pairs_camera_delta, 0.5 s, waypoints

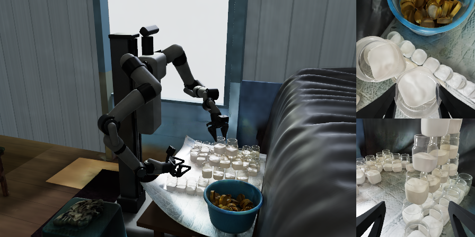R 39 238 1680, 91 -6 41, 41 32 -85, 75. L 215 106 1670, 15 97 -18, -96 10 -27, 45. Base. Camera 978, 0 -94 -34

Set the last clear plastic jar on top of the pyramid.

R: position x=+0 y=+0 z=+0 rotation rx=+0.0 ry=+0.0 rz=+0.1 grip=+1 | L: position x=-6 y=-6 z=+3 rotation rx=+1.2 ry=+0.1 rz=+1.2 grip=+20 | base forward=+0 left=+0 turn_left=+0.0
